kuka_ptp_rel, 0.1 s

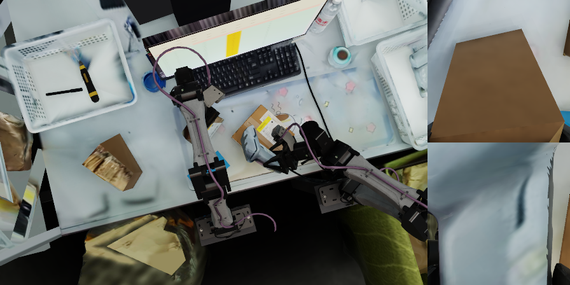R joints 33 70 36 -13 -43 20, 189 31 164, 4 84 -53, 53 -47 -70, 66. L joints 0 124 108 -82 11 55, 385 198 121, -14 -19 -97, -79 -56 22, 60. Camera 216 207 1247, 6 -1 -100, -26 -97 0

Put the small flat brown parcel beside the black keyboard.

R: GRIP(25.2)
L: PTP_REL {A1 0.13, A2 -0.10, A3 -0.12, A4 0.10, A5 0.25, A6 0.20}
L: GRIP(89.1)
